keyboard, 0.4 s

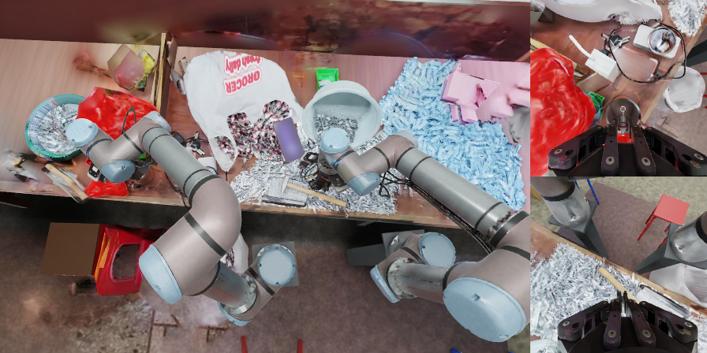R 212 1091 261, 8 98 -19, -92 0 -38, 6. L -491 1076 337, -1 100 0, 44 0 -90, 21. Camera 1208, 0 96 27, 100 0 0

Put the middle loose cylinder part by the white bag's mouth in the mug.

R> x6 L> f23 x21
